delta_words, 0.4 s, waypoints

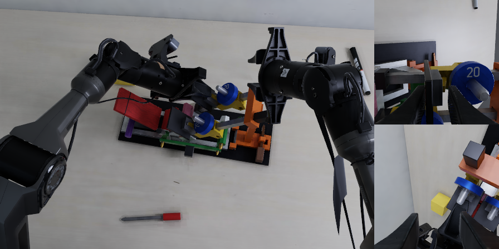R 129 662 399, -32 77 55, -1 58 -81, 39. L 30 785 426, 77 63 4, 63 -77 -12, 24. Camera 951, 0 91 41, 100 0 0

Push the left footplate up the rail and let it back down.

R right 0 tipaway 0 open 1 L left 21 down 21 away 4 tipaway 0 open 1
